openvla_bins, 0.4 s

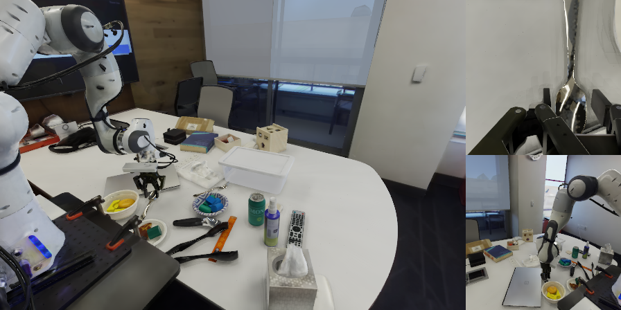R -366 184 1022, 3 97 26, -100 1 7, 48. Camera 649, -2 -89 -46

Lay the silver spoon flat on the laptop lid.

150 130 125 142 159 142 139
